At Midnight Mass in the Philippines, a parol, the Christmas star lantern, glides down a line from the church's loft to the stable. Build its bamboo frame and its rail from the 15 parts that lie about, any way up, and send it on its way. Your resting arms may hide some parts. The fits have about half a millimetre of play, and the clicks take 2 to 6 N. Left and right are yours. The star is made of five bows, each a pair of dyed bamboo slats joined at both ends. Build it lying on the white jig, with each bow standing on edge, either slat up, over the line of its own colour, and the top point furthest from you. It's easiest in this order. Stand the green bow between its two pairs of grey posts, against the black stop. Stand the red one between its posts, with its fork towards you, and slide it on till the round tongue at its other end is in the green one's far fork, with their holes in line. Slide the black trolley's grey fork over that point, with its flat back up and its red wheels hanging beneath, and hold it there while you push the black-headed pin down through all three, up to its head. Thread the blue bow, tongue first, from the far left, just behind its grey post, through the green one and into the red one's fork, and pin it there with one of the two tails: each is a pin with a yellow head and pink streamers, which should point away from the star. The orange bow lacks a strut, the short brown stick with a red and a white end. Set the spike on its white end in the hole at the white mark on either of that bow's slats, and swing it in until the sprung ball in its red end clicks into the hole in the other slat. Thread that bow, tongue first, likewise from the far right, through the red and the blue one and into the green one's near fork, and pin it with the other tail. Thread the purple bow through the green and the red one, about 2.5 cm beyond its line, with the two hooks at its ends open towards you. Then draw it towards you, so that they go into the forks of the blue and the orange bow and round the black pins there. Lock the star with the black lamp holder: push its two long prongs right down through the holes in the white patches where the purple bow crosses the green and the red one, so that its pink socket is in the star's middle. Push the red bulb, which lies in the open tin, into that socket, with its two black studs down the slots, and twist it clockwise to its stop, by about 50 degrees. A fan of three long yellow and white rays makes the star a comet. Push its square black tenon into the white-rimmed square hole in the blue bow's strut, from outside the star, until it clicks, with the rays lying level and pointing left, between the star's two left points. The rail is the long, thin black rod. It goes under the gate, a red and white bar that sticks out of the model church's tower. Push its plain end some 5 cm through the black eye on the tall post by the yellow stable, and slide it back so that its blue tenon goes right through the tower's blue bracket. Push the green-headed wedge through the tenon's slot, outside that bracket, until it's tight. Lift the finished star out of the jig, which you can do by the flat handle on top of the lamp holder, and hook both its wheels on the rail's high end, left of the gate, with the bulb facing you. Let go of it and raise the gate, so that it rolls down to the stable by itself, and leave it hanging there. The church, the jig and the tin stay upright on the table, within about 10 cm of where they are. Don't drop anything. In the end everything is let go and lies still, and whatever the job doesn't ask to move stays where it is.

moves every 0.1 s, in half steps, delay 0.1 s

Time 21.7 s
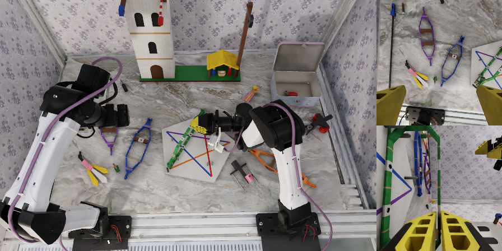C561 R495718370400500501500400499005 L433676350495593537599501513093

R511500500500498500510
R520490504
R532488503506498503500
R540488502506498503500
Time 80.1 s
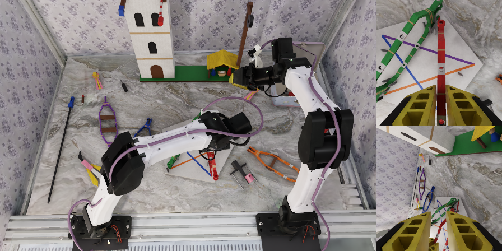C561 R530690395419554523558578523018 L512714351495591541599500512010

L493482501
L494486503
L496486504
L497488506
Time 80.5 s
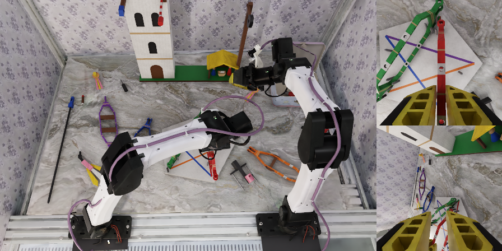C561 R530690395419554523558578523018 L511713351494591540599501512010

L500490506
L500492506
L500492503
L501494501
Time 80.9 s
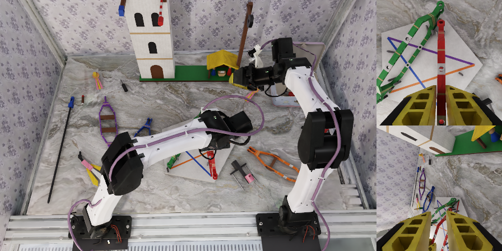C561 R530690395419554523558578523018 L511712351493591541599502512010

L501494501
L501494501
L501494501
L501494501
L501494501
L501494501
L501494501
L501496501
hold
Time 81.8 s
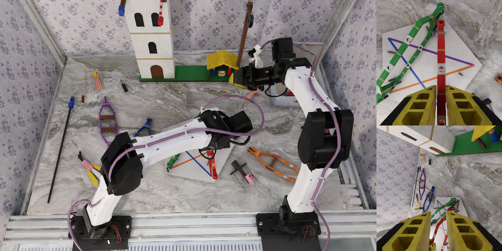C561 R530690395419554523558578523018 L511711351494591542599502512010

hold
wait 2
L500504503511500500491
L500508503523500501491
L497514503534498504491
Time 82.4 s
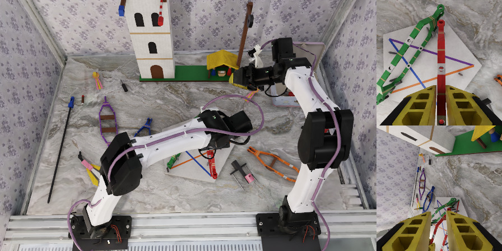C561 R530690395419554523558578523018 L510711352493589545599502512010

L501518504538498503491
L505514512531496501491
L505508514521494497491
L504502516514492495491
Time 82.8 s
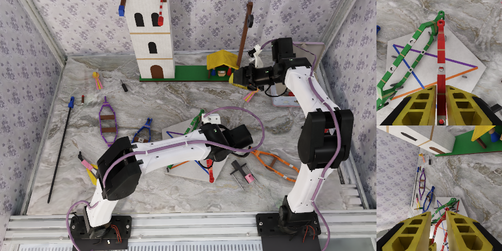C561 R530690395419554523558578523018 L510713351491582556599504509010

L500506508507494496491
L497508503506494497491
L496510501503494497491
L499508501503494497491
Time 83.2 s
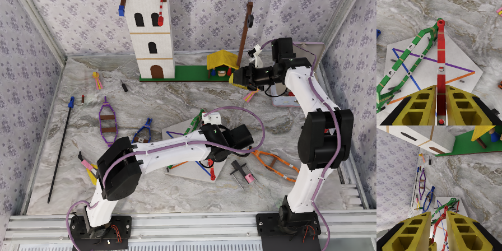C561 R530690395419554523558578523018 L510713352491581559599503511010

L500504500
hold
L500504497
hold
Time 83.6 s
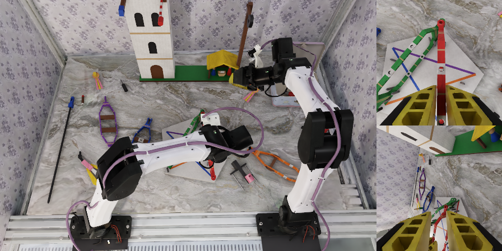C561 R530690395419554523558578523018 L510713352491580559599501513010

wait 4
L500504500
L501506501499502501491
L501508501
L501510501
L501512501
L501514501
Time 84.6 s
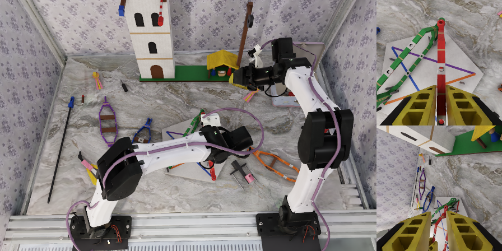C561 R530690395419554523558578523018 L510714352491580559599501513010

L501520501
L501526501
L501528501
L501530501
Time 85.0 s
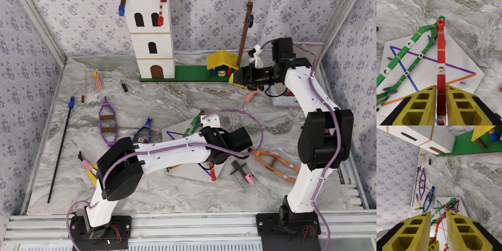C561 R530690395419554523558578523018 L510716352492580560599500513010

L501528501
L501530501
L501532501
L501532501497502506491
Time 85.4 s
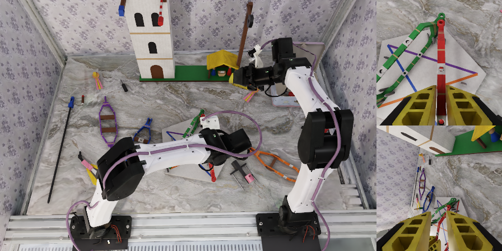C561 R530690395419554523558578523018 L510717352492580560599500513010

L501528501497502506491
L501524501497502506491
L501524501497502506491
L501524501497502506491
L501524501497502506491
L501524501497502506491
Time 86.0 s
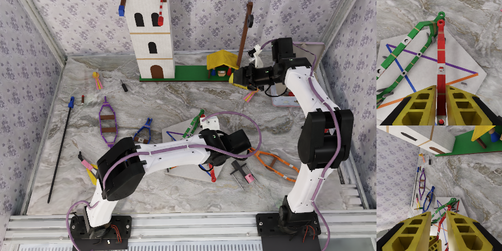C561 R530690395419554523558578523018 L510718352492580560599500513010

L501522501
L500514500
L500506500
hold
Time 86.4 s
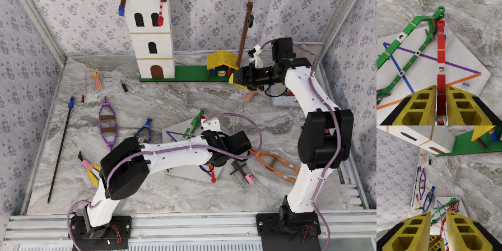C561 R530690395419554523558578523018 L510721352491580559599501513010

hold
hold
hold
L499500499499500501514
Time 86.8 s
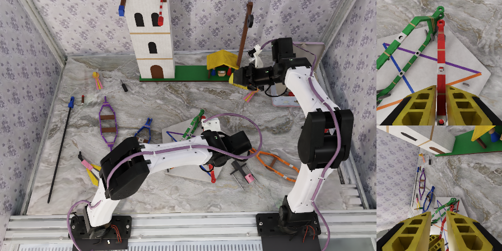C561 R530690395419554523558578523018 L510721352491580559599502512010

L499500499499500501513
L499492493499500501511
L499484487
L503456468
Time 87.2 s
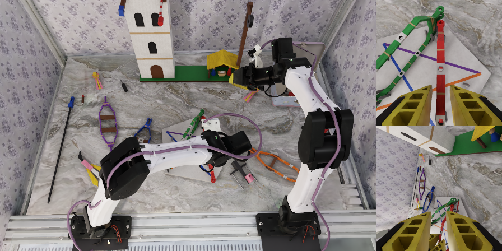C561 R530690395419554523558578523018 L510721352491580559599502512021

L508430447
L508432452
L500444467
L485460487501492499500
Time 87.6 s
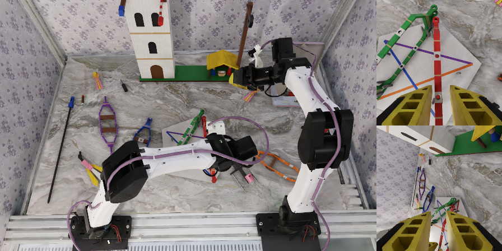C561 R530690395419554523558578523018 L514717346493581559600503508021

L485462495502492496500
L487462498503492494500
L492462500503494494500
L494462500503494494500
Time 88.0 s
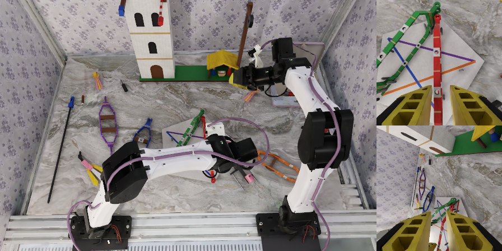C561 R530690395419554523558578523018 L512716346490581558599504511021

L496468501503496494500
L496480501
L496496501
L499504501
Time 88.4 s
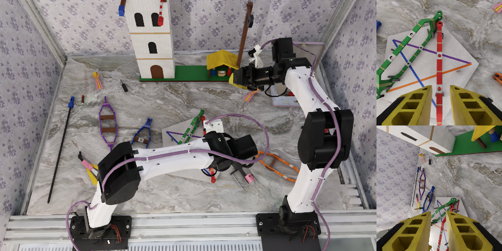C561 R530690395419554523558578523018 L512711345492580559599501512021

L500506503
L501506501
L501506501
L503506500
L501506501
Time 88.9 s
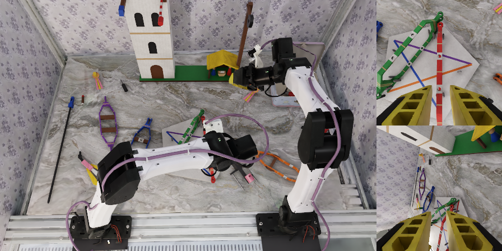C561 R530690395419554523558578523018 L512711346492580559599501513021

L501506501
L500506500
L501506499
L503506500
R478508479503494494482 L478498517496502504500
R458516460505486487482 L456490535491502505500
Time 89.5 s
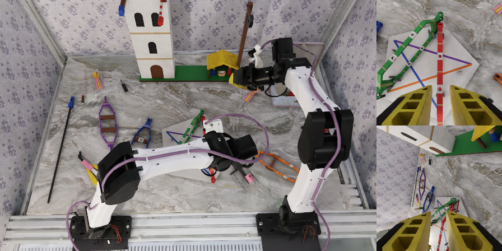C561 R530690395419554523558578523006 L512711346492580559599501512021

R442522442508478482495 L436484545486504508500
R451506453512482484500 L446484533486504505500
R457500447516480482500 L444480522484508504500
R464500440518480481500 L440480514481512503500
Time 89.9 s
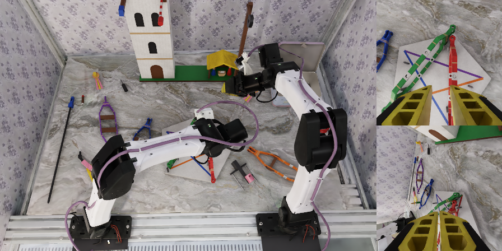C561 R521695388420559515560575528000 L503709355487581557599505516021

R459506432518478478500 L429480517477514505500
R454510423519474477500 L417476522476512503500
R457512420519472477500 L413478520476514503500
R465512424519472477500 L417482511476516503500
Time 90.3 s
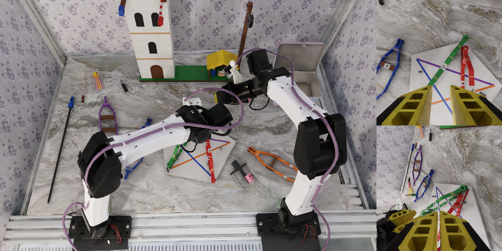C561 R514698378424565509562567540000 L491705362486585552599507514021

R472512425519474477500 L421484502476520500500
R476514424518474478500 L421484499477520499500
R479516421518474478500 L419484498477520499500
R483516423518472478500 L422482495478522496500
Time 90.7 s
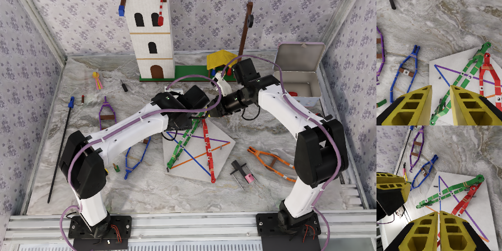C561 R508701368429571503561559553000 L477701366487588546599510511021

R488516422518472478500 L424482491479522495500
R490516425518472478500 L424484485480522494500
R496516425518472478500 L424484480482524492500
R499516425519472480500 L426484476483526491500
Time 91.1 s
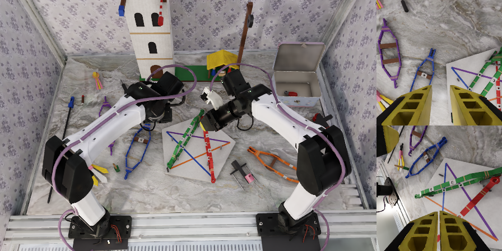C561 R504704357436576498557550566000 L462697368489591541599510506021

R502518425519472480500 L427484474485526489500
R506518427519470480500 L429484470488528490500
R507518431519470480500 L433484466489528488500
R511518433519470480500 L436484463491530487500
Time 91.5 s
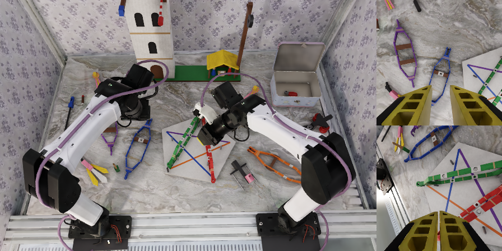C561 R502708346442581495549540577000 L447693367492592538600508501021

R514518433519472480500 L441484459495530486500
R518518434521470481500 L442484455498532486500
R520518436521470481500 L445484452501532486500
R524518437521470481500 L450484448503534486500
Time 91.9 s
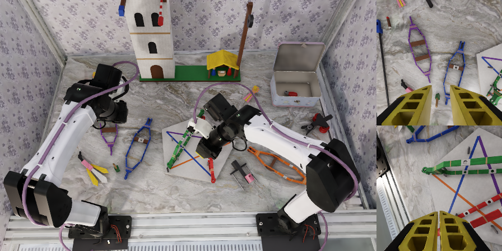C561 R502711336449586493540531586000 L432689362496593537600506495021

R525518439521470481500 L454484447506536486500
R528518442519470482500 L457486444508538488500
R532522438522466480500 L485490460506532489500
R538526432524462478500 L511498476503528489500
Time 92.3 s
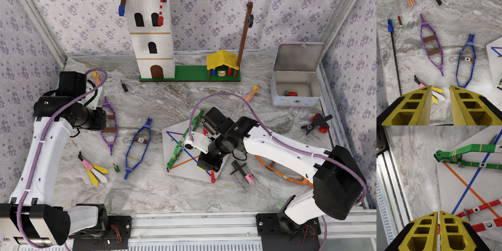C561 R503714327456589492527522594000 L419686354500591541599505489021

R544528427525458477500 L530506491500524489500
R548526431527456476500 L530508494500520489500
R552528438528456477500 L526508495500516489500
R555530444528456477500 L526508495500512489500
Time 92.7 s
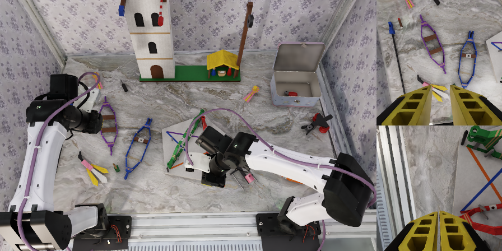C561 R507718315465593492507511599000 L420686354503591540598505482021

R551540461523466481500 L523504498502510490500
R541544479519476485500 L517498501503506492500
R530544494516484488500 L511494503506504495500
R517530501516488494500 L506494503504502496500
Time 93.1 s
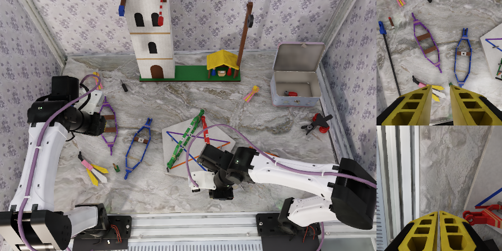C561 R514725309475597493493506600000 L422687353508592539598501478021

R504524507514492501500 L503496506
R500522508511494500500 L500498506
R498522510510496502500 L498498507
R498522510508496500500 L498498507
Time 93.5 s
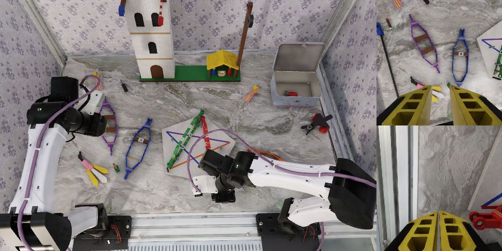C561 R514728308475597495491503600000 L423687352510591540597500478021

R501526510507496499500 L497498506
R502528509509496498500 L497498506
R502526509509498498500 L498500504
R501520507507498499500 L497500503
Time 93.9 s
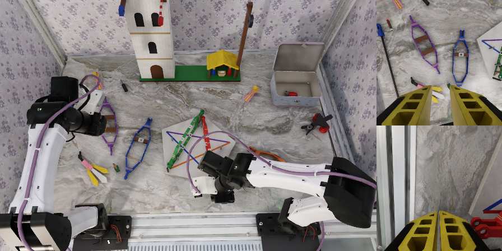C561 R514731309475597495490503599000 L423687353509591541597500478021

R502514509507498499500
R502510509507498499500
R505508506506498497500
R504508504506498497500
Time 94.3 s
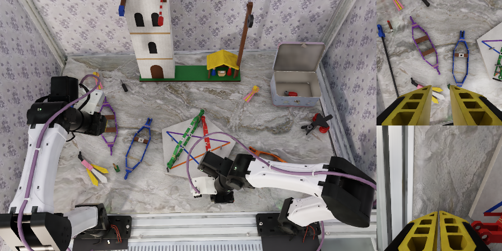C561 R513731309474596496490502599000 L423686353509591541597500478021

R507510505506498497500
R505508506506498497500
R504506504
hold
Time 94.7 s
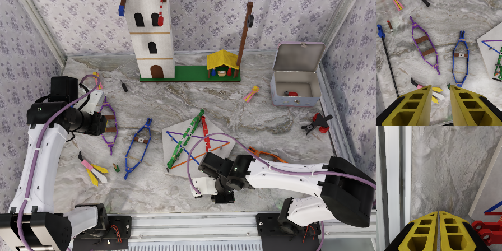C561 R514732310475597497489500599000 L423686353509591541597500478021

hold
hold
hold
hold
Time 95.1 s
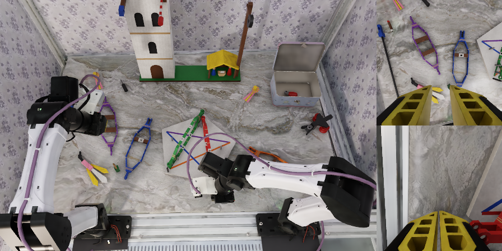C561 R514733310475597498489499599000 L423686353509591541597500478021

R498500504
R500500511
R498498518
R495496521
R492492527
R488488528
